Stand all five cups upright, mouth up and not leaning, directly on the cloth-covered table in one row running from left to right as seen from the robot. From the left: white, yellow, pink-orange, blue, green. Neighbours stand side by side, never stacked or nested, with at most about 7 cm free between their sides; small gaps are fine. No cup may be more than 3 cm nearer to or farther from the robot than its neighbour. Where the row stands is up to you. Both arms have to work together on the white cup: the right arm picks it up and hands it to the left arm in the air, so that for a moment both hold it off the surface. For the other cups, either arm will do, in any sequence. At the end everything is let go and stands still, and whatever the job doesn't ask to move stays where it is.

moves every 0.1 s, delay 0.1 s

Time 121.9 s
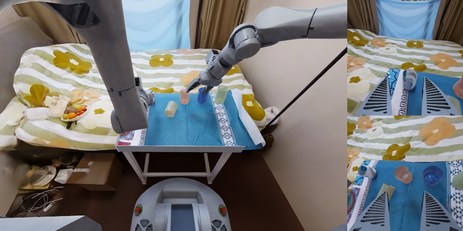C550 R532621394468588534595528516087e614525306 L465621394488552584599497516086e482499314 E500551

R492503502499503502500 L496496497
R492503502499503501500 L496496497
R489503502499505502500 L495495496500501500500
R487504502498505502500 L495495495
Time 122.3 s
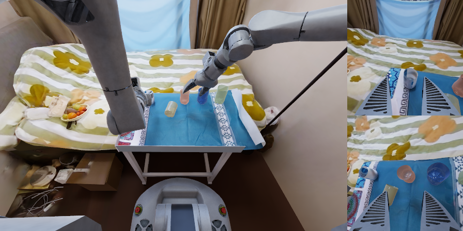C550 R528622394468589534595530510087e612526308 L464620392489553584599496515086e480498315 E500551

R487505501498504502500 L496495496
R492503502499503501500 L498496498
R492504502499504501500 L498496497501501499500
R490504502498505502500 L497496496
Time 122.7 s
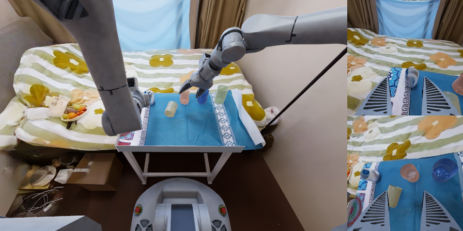C550 R523624394468589533594533503087e609528310 L463619390491553584599495514086e479497315 E500551

R488505501498505502500 L494497494e502498498
R488505502498505502500e491512504 L496497494500501500500e504497498
R492503502499503501500e494511502 L499497497
R494508500498503501500 L495496497500501500500
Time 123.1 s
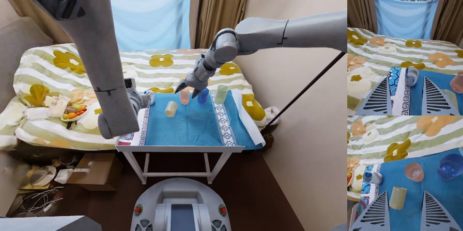C550 R518625394467589532593536497087e606531311 L462619388492553584599495512086e478496315 E500551

R490507501498504501500 L494496495
R487506502498505501500 L492496494
R487505501498505502500 L495496494500501500500
R493503502498503501500 L497496497
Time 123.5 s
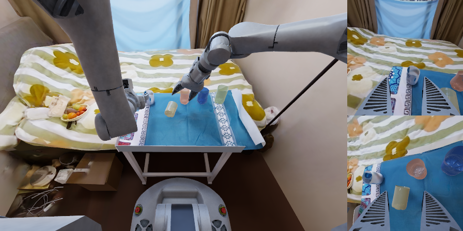C550 R513628394467589531592537491087e603533313 L461618386494554584599494511086e479496315 E500551

R495504502499503501500 L494496497501500500500
R492504501499503501500e494512500 L494496495
R491505500498503501500e493513501 L497497495500501500500
R494509500498503501500 L496498495
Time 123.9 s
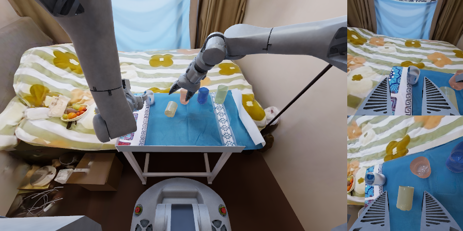C550 R510628394467589530591538487087e601536313 L459617384495553585599493510086e479496314 E500551

R494506501499503501500 L495497496500501500500
R495503502499503501500 L494497496
R496503501 L494497497
R497503502499502500500 L495497497500500500500
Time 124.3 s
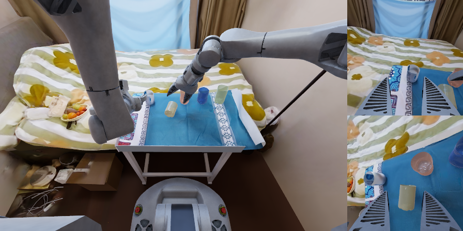C550 R507631393466590529590539483087e599538314 L458617382497554584599492509086e479495314 E500551

R497504502 L495496496
R498503503 L494496496500500500500
R498503502500502500500e498508498 L495497497
R499503503e498509498 L494497498501500500500e506502498
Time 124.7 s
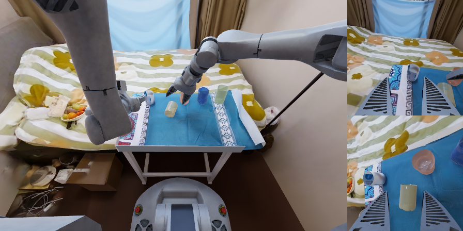C550 R505631394467590529590539481087e597540314 L457616381498554584599492508086e479495314 E500551

R500506501 L495497498e507502498
R500504502 L499499498
R500502503500501500500 L497499497
R500502503 L496499497500500500500
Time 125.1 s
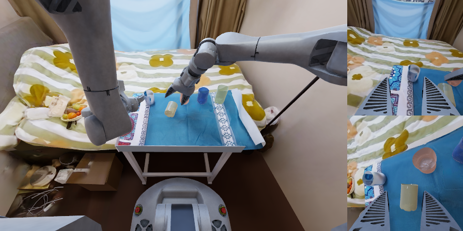C550 R505633394467590528590539480087e596542314 L457615380499553584599491507086e480496314 E500551

R500502502 L496499497e506501498
R500502502500501501500 L495499497e509501496
R500501503 L499499498500501500500
R499501503 L497499499
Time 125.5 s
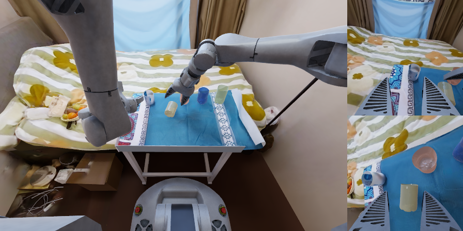C550 R505634393467590528590539480088e596542314 L456615379500553585599491506086e481496314 E500551

R498501502500502500500 L496499498
R498501502 L496499497
R499502502 L496498497500500500500e506500497
R499502502 L496499497e508500497
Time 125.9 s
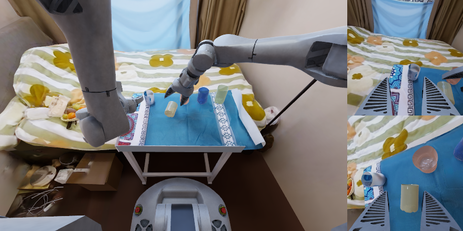C550 R504635394467590528589539479088e595543314 L455615378500554584599490506086e481496314 E500551

R500501503
R501500503e500505498 L498498500
R501500502e501505498 L497498501
R503503500 L497499501
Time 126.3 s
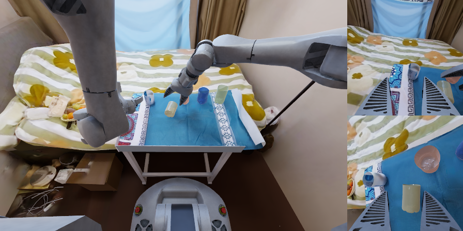C550 R503635394467590528589540478088e594544314 L455615378501554584599490506086e482496313 E500551

R503501501 L498499500
R502501501
R501500502
hold
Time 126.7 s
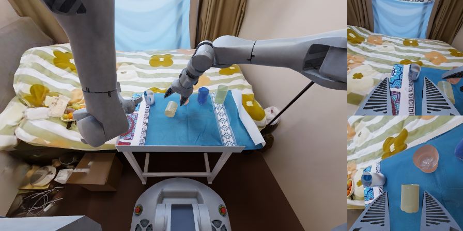C550 R503635394467590528589540478088e594544314 L455615378500554584599490506086e482496313 E500551

hold
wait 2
R499505500497500499500
R498510500495500498500
R496512498494499498500
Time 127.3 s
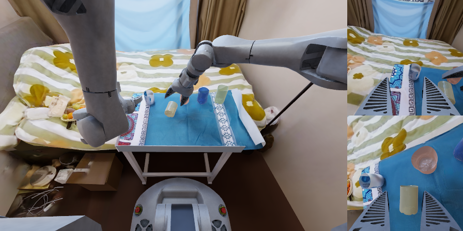C550 R504637395469591526590537477088e591544315 L454615378500554584599490506086e483496313 E500551

R496510497495499498500
R497510497495499498500
R497510497496499498500
R497510497496499498500
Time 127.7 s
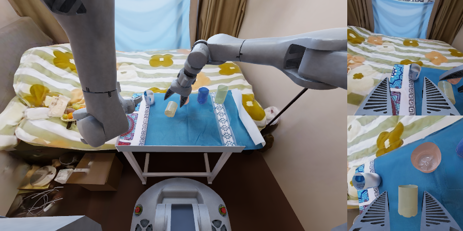C550 R503640395470593521591534475088e584546316 L454615378500554584599490506086e483496313 E500551

R498510496496499499500e482510499
R498509496497499499500e484510498
R498509495497499499500
R498507497497499499500
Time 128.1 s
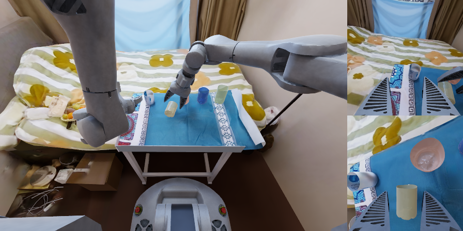C550 R503644395472595516592531474088e577548317 L454615378500554584599490506086e483496313 E500551

R498503498
R497503498
R497504498
R497504498
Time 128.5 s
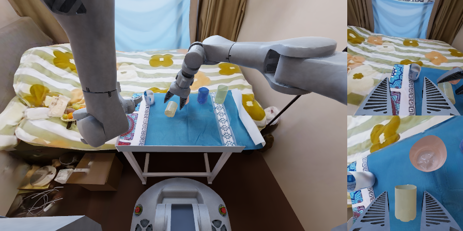C550 R503646395473595514592530474088e573549317 L454615378500554584599490506086e483496313 E500551

R498504498
R499504498
R499504498e492506498
R500504498e491507497
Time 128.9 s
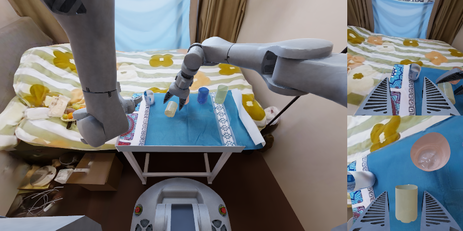C550 R502646395472595515592531474088e572550316 L454615378500554584599490506086e483496313 E500551

R500507496498500499500
R500506497e491501499
R497503498
R497501499
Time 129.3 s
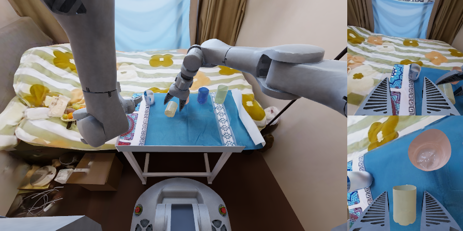C550 R502649395473595514592529474088e569552315 L454615378500554584599490506086e483496313 E500551

R498501500
R499502499
R499503499
R499503499
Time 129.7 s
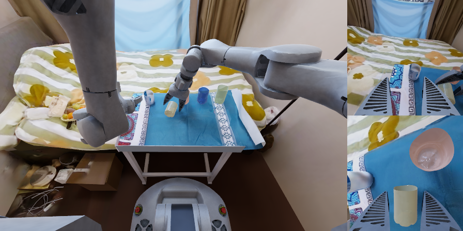C550 R502649395473595514592530474088e568552315 L454615378500554584599490506086e483496313 E500551

R500502498
R500501498
R500501498
R500501498
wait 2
